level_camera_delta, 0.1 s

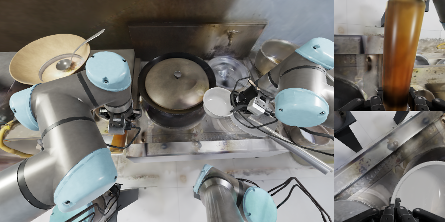R 289 489 273, -14 99 10, -81 -17 56, 3. L -170 482 222, -21 97 12, -98 -20 -6, 42. Camera 753, 1 88 48, 100 -1 0

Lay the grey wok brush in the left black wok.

R391497509500474500497 L441418552493474494460
